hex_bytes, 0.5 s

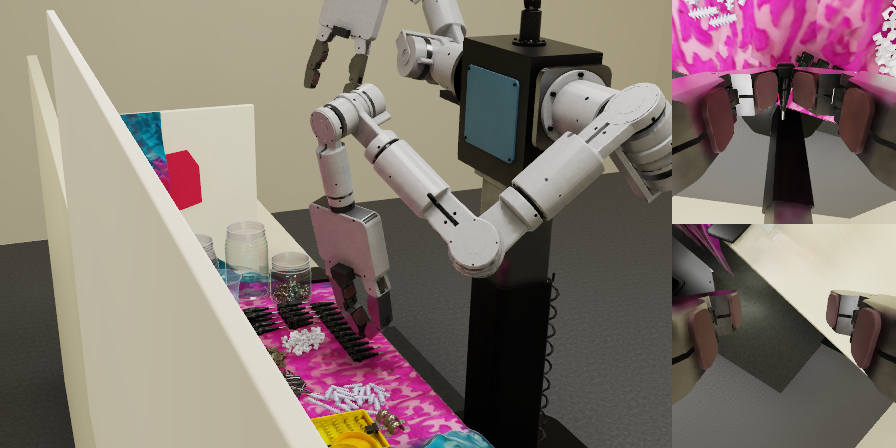R -18 462 2302, -29 95 -8, -84 -22 50, 101. L 63 794 1582, 18 97 16, -65 0 76, 18. Camera 870, 0 34 94, 100 0 0

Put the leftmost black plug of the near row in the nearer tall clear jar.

8008008008008008000007A390068E7988E594ED3A
